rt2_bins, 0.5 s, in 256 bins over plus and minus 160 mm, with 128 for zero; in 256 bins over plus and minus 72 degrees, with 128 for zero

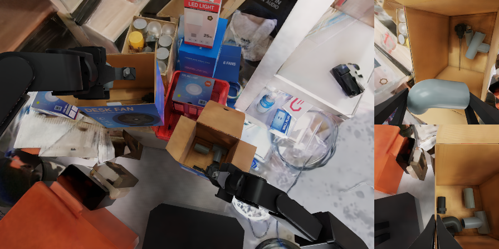R 381 23 306, 15 65 -75, 97 -25 -2, 2. L 573 341 524, 49 8 -87, -86 -14 -49, 68. Camera 349 86 976, 27 5 -96, 17 -99 0

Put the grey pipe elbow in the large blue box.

0 127 129 128 128 128 128 255 147 156 32 127 150 129 186
